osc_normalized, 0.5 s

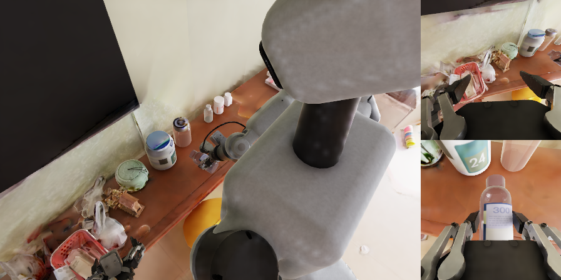R 373 -123 55, 49 5 -87, 10 -99 0, 63. L 293 343 249, 78 -19 -59, -24 -97 0, 100. Camera -14 269 995, 39 -44 -81, -75 -66 0

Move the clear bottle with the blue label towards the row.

[0.004, -0.076, -0.092, -0.007, -0.005, -0.156, 0.57, 0.000, 0.000, 0.000, 0.000, 0.000, 0.000, -1.00]
